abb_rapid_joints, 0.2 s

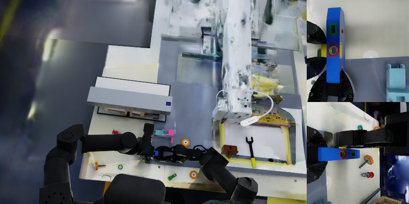R joints -26 -40 72 -66 -25 -26 39, 321 -52 25, 3 88 -47, 100 -4 0, 26. L joints -58 24 -98 -93 140 15 71, 294 4 38, -4 -1 -100, -5 -100 1, 25. Camera 62 -41 1441, 37 2 -93, 9 -100 1
T_ROB_R: MoveAbsJ [-26.2,-40.1,71.5,-66.1,-25.0,-25.7,39.2], vmax, fine, tool0;
T_ROB_R: g_MoveTo 26.0;
T_ROB_L: MoveAbsJ [-57.6,23.5,-98.3,-92.6,140.2,14.5,71.0], vmax, fine, tool0;
T_ROB_L: g_MoveTo 25.2;

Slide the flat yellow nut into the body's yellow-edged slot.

T_ROB_R: MoveAbsJ [-26.1,-40.1,71.6,-66.2,-24.9,-25.8,39.4], vmax, fine, tool0;
T_ROB_R: g_MoveTo 18.9;
T_ROB_L: MoveAbsJ [-57.7,23.4,-98.3,-92.5,139.9,13.7,71.3], vmax, fine, tool0;
T_ROB_L: g_MoveTo 38.5;
